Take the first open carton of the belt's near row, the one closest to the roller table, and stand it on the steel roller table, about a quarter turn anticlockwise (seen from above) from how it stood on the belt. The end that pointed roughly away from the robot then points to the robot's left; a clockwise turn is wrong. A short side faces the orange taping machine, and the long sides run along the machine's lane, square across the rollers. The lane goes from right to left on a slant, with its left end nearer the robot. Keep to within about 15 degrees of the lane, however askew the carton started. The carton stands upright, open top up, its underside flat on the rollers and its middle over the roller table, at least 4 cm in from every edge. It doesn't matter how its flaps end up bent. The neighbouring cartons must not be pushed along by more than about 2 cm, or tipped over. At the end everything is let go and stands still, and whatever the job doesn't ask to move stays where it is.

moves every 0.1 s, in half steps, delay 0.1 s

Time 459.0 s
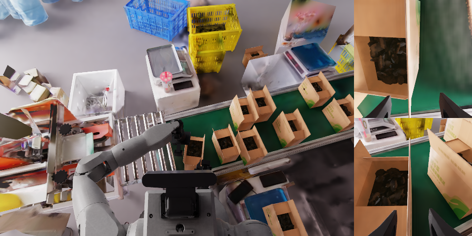C562 R546810348510543590599502488035e586782201 L518807371518598501402518511051e416754313

R501526534 L519562503
R500520528 L516550502
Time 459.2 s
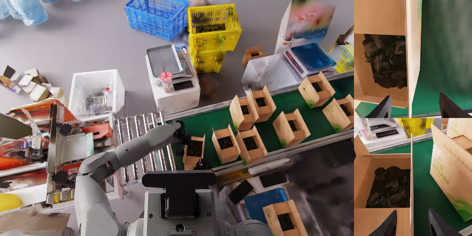C562 R545814350509543590599503488035e585783203 L519813372518598501402518511051e418756313

R501516522 L513538504e511500506
R500508516 L511522504e506492511
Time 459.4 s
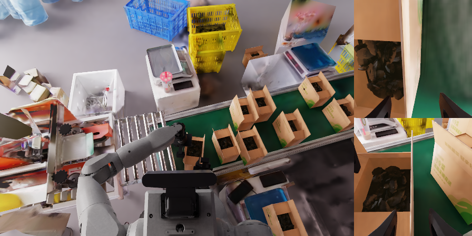C562 R545816353510543590599503488035e585784205 L521820371518598500402518511051e420758312

R500504512 L507512505
R502498510 L506494515
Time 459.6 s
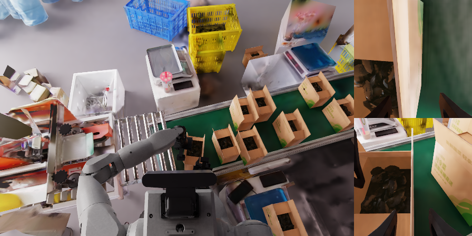C562 R545817354510543590599503488035e585784206 L521823370517598499402517511051e420758312

R501498508 L506492511
R501496506 L505494505
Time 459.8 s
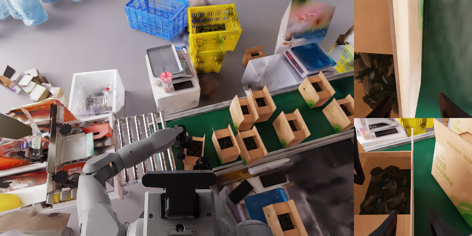C562 R545817354510543590599503488035e585784206 L521822371518598499402517511051e420758313

R499496504 L505496503
R499496504 L505496503
R499496504 L505496503
R499498504 L505496503
L505496503
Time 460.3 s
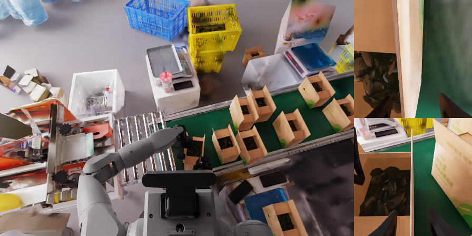C562 R545817354509543590599503488035e585785207 L521822371518598500402518511051e420758313

hold
hold
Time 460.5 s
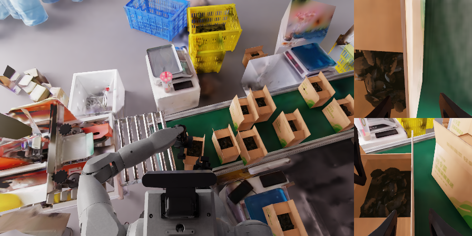C562 R545817354509543590599503488035e585785207 L522822371518598500402518511051e421758313

hold
hold
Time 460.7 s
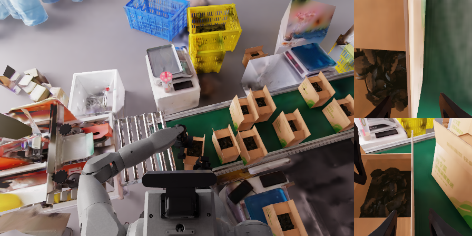C562 R545817354509543590599503488035e585785207 L522822371518598500402518511051e421758313

R500500500500500500465 L498502500500500498460
R500500500500500500465 L500502500500500498460
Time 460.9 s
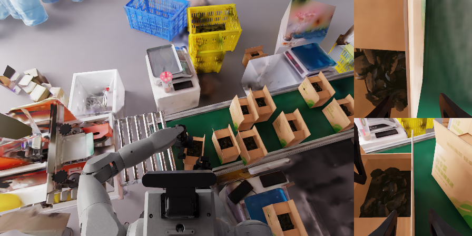C562 R545817354509543590599503488020e585785207 L522822371518598500402518511036e421758313

R500500500500500500481 L498500500500500500465
L498502498500502500485
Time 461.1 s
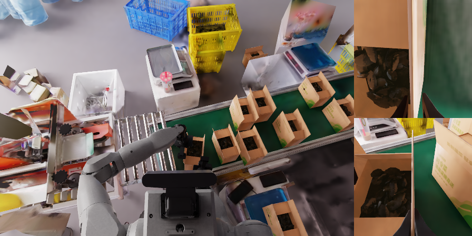C562 R545817355509543590599503488003e585785207 L522821371519598500403519512003e421758313

hold
hold
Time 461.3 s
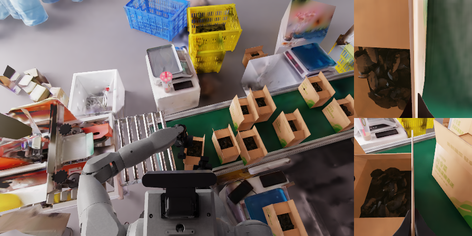C562 R545817354509543590599503488003e585785207 L522821371519598500403519512003e421758313

hold
R500486500 L500486500
R500474500500498498498 L500474500500498500498
R502444502500494498498 L496444501500494498498
R505412505502492500498 L496410503501492494498
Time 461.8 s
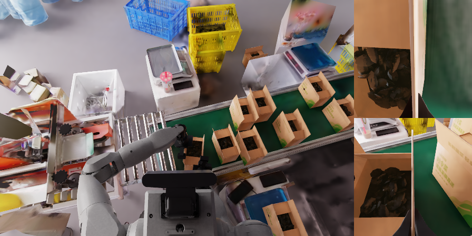C562 R544815354508545589599503490003e585785207 L521820371518598499402518510003e420757313

R506384513504488501498 L499384506503488491498
R508376515506486499498 L497376509503484491498
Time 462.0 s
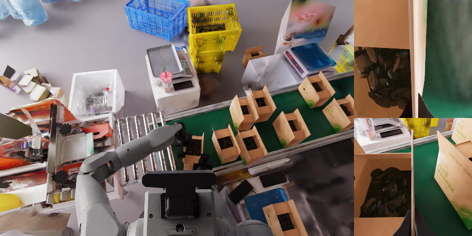C562 R544807354505546589600503493003e586785207 L521811370519598499402519507003e418755314

R505374517506482501498 L493376505503480491498
R503374520504478501498 L489378506503478491498
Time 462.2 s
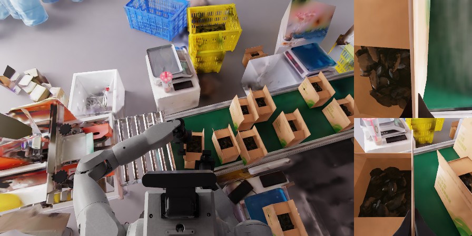C562 R545796356500545589600504498003e590785209 L520800370521598501402521501003e415752315

R503376522506478499498 L489382506503476491498
R502376524506478499498 L489386506503476493498
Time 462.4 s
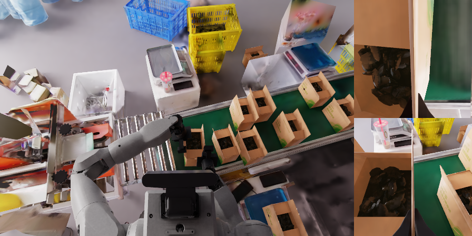C562 R545782358491546588600504508003e594785215 L519786370523597503403524492003e412749316

R501406520506482499498 L492414503503482495498e475452522
R502434516506488499498e552496551 L495440505503488495498e477452522
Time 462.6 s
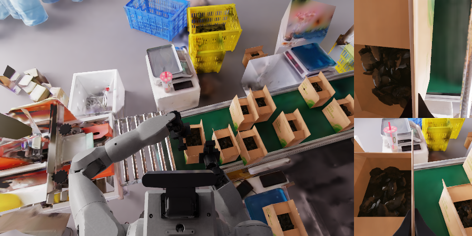C562 R545772360484545588599505515003e598786220 L518777370524597505404525485003e410745318

R503468508504496499498e541492530 L495466507504494497498
R505482503 L499480506
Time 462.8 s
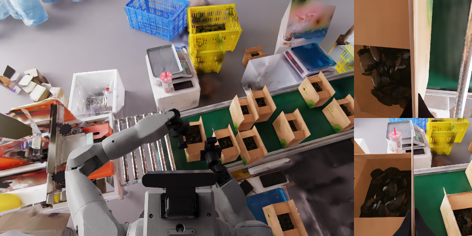C562 R545770361482545588598504518003e602785223 L518773370525597506405526482003e409742320

R504490501 L499494504
R502492500 L499498504
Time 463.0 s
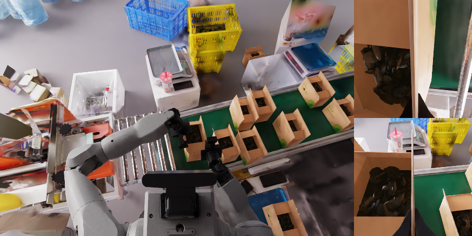C562 R545770361482545588598504518003e603785224 L518773370525596507405526482003e409741320

R502492500 L499496504
R502492500 L499494504
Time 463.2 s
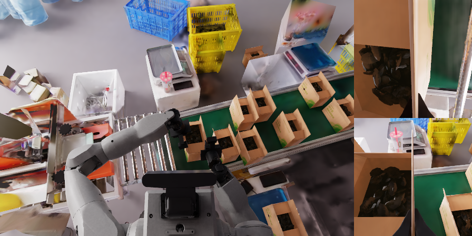C562 R545770361482545588598504518003e603785224 L518773370525597506405526482003e409742319

R502492500 L498494502
R502494500 L501496504
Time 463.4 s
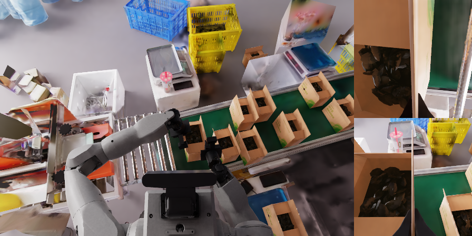C562 R545769361482544588598504518003e603785224 L518773370525597506405526482003e409742319

R502496502 L498496502
hold
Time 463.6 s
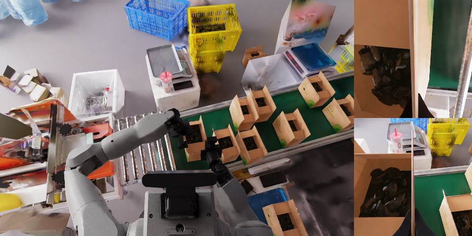C562 R545769361482544588598504518003e603785224 L518773370525597507405526483003e409741320

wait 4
R496500503500496500498 L494500499500496498498
R491500505500492500498 L488500500500492498498
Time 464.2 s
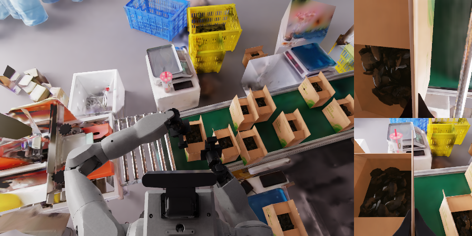C562 R545769361482544588598504518003e603785224 L518772370526596507405527483003e408741319

R476500514500482500498 L469504497501482496498
R465500520500474500498e572480562 L458504492501474494498e449490471
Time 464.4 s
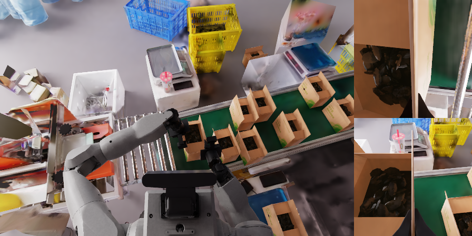C562 R543768362478543587597504523003e606784227 L516772370526596509406528478003e405741317

R455500525500466500498e590470583 L444506492503466491498e435488459
R450500532500462498498e587466594 L438504493504462489498
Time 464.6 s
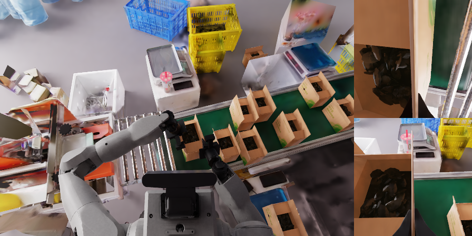C562 R539769364468543584594505533003e613782233 L510773368527596512410530468003e400740314

R447498536500460498498 L438500493506460487498
R447496534500460498498 L438506491505460491498
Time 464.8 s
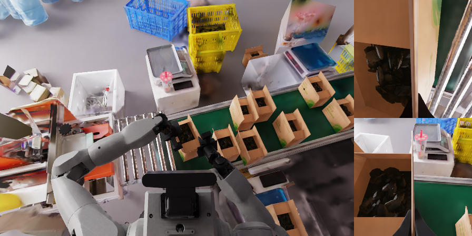C562 R534769367457543579589504546003e620779242 L505772368530594518417535456003e394740309

R447500534500462500498 L438510489505460493498
R447498534500464500498e544462601 L442506491507462493498
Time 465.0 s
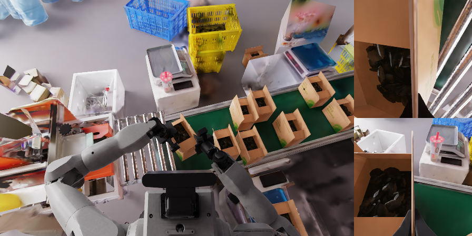C562 R527769370446543572581504558003e624777251 L498772367529593523425537446003e389740303

R443496537500462500498e536458606 L444506492509462491498
R441494539500460498498e527458611 L446504492511460490498
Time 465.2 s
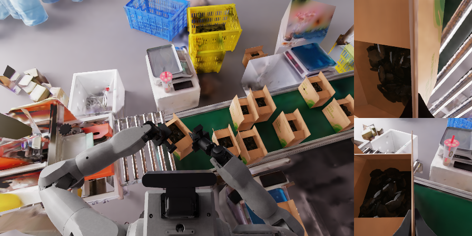C562 R523769372440543567576505565003e626775257 L494773366529592527431539439003e385740299

R436494542500458500498e511462614 L446504494511460492498
R430496547500456500498e498464620 L445504494511460494498
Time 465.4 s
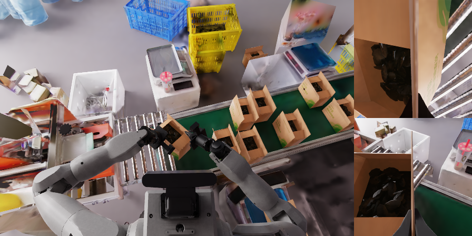C562 R518769374432543559567505574003e628772265 L490772364528590534441544433003e381740294

R425498550500454500498e487464623 L445504498511458494498
R419494551500452500498e475464627 L445502500513458494498
